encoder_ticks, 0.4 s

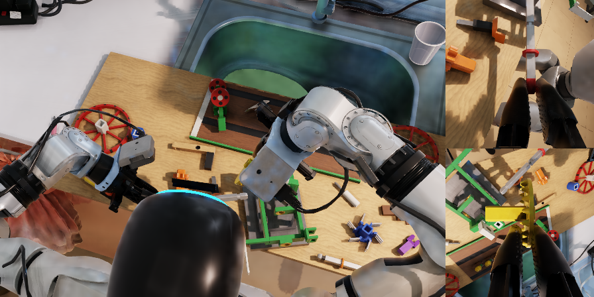R joints -125 -74 94 -13 36 -14 71, 240 -54 231, 12 36 -93, 39 84 37, 9. L joints -40 81 -36 -16 -63 49 -64, 198 109 89, -16 -79 -60, -84 -21 50, 9. Camera -90 -50 860, 47 8 -88, 16 -99 0
626,1201,3122,1898,2462,1889,2860,9,1598,2975,1636,1866,1330,2604,1317,9

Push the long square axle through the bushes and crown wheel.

605,1065,3095,1645,2226,1724,2861,0,1576,2960,1635,1843,1270,2695,1345,0
